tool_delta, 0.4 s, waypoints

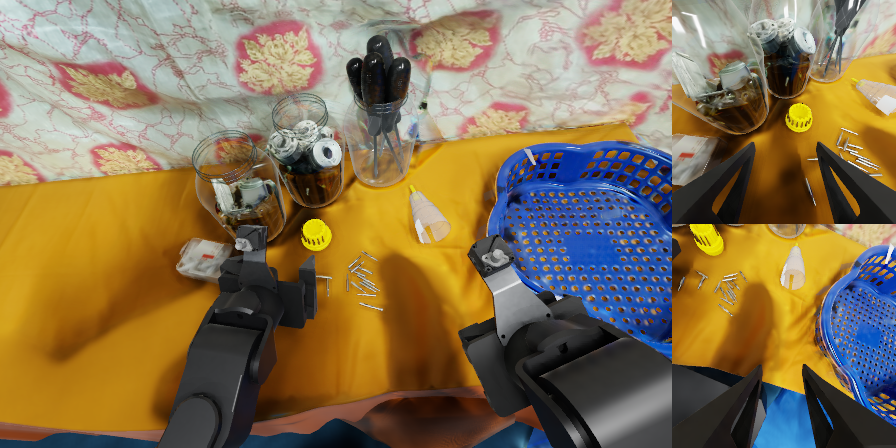R 126 394 119, -7 84 54, 92 -14 35, 45. L -116 437 234, 16 47 87, 98 0 -18, 71. Camera 488, -9 83 55, 99 10 0

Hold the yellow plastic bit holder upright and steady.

R505494501503497495495 L504513511499500501501
